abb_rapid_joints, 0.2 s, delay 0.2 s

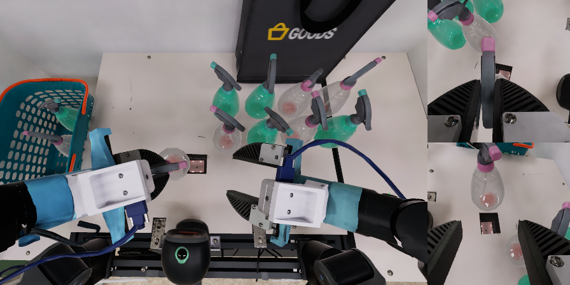R joints 16 53 -38 54 54 -94, 181 -67 216, 28 76 -58, 95 -15 26, 59. L joints -40 59 -55 -14 56 46, 190 78 226, 32 -51 -80, -94 -23 -23, 12. Camera 140 -26 583, 28 1 -96, 1 -100 -1
T_ROB_R: MoveAbsJ [15.8,53.5,-37.8,53.7,53.5,-94.2], vmax, fine, tool0;
T_ROB_R: g_MoveTo 58.8;
T_ROB_L: MoveAbsJ [-39.7,59.2,-55.2,-13.9,56.3,46.5], vmax, fine, tool0;
T_ROB_L: g_MoveTo 12.2;

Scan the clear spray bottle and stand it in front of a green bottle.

T_ROB_R: g_MoveTo 59.8;
T_ROB_L: MoveAbsJ [-44.0,64.0,-58.4,-15.7,53.6,50.0], vmax, fine, tool0;
T_ROB_L: g_MoveTo 0.0;
